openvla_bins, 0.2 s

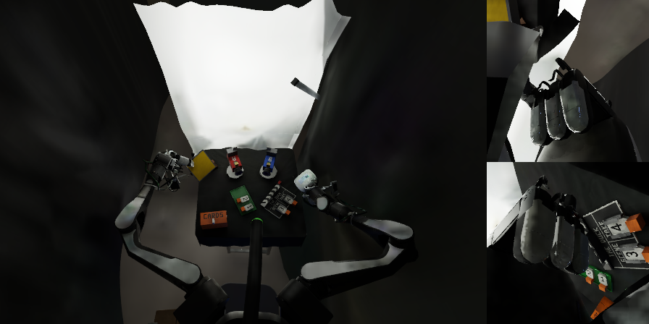R 305 139 1205, 0 54 84, 39 77 -50, 97, tips 26 133 65, 32 7 74, 21 72 4, 37 72 -9, 51 70 -22. L -251 5 1248, 84 -20 50, -53 -19 82, 10, tips 28 -90 79, 26 -53 80, 14 -73 20, 29 -74 7, 44 -78 -6. Camera 1182, -1 -54 -84

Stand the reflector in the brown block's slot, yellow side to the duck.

128 128 128 128 128 128 255 128 128 128 128 128 128 128 128 128 128 128 128 128 128 128 132 115 131 142 117 149 0 128 128 128 128 128 128 128 128 128 128 128 128 128 128 128
